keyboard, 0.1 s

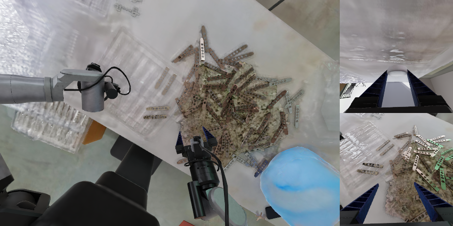R 99 626 -192, -14 77 63, 98 0 22, 103. L -371 710 57, -43 87 22, -46 0 -89, 55. Camera 756, 0 98 -18, 100 0 0

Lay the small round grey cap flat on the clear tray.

L> d13 r1 w8 x41
